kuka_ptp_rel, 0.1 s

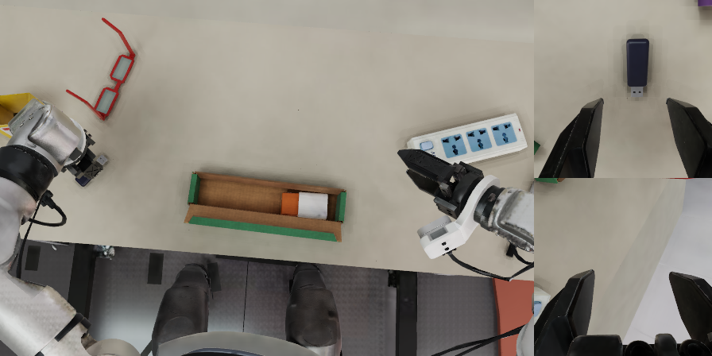R joints -108 -80 131 24 -21 -59 -31, 313 -179 152, 44 74 -51, 19 48 85, 52. L joints -102 72 -117 17 112 -57 45, 273 286 59, -2 -1 -100, 59 81 -2, 45. Camera 132 -12 852, 19 3 -98, 14 -99 0

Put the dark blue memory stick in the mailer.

R: GRIP(52.1)
L: PTP_REL {A1 0.02, A2 0.15, A3 0.06, A4 -0.13, A5 -0.24, A6 -0.04, A7 -0.03}
L: GRIP(45.0)
